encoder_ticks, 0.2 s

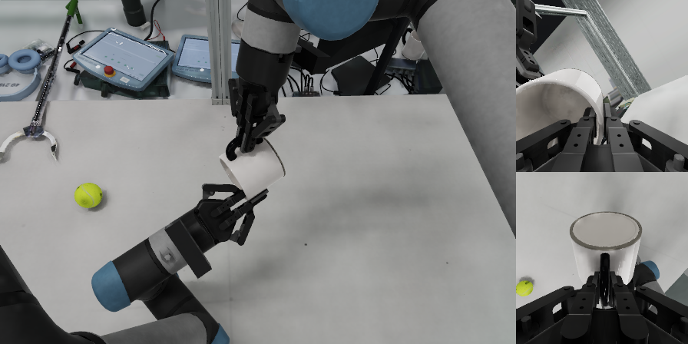R joints -169 -68 58 -61 -75 72, 517 -34 388, -34 20 -92, -85 -47 22, 11. L joints -228 -55 126 -260 -101 31, 466 -52 295, 51 -85 15, -67 -51 -54, 7. Camera 192 -18 827, 51 -6 -86, -5 -100 4
120,1271,2706,1349,1194,2862,11,-540,1425,3478,-910,899,2404,7

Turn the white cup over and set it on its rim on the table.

125,1276,2703,1350,1188,2885,0,-531,1411,3522,-939,890,2399,39
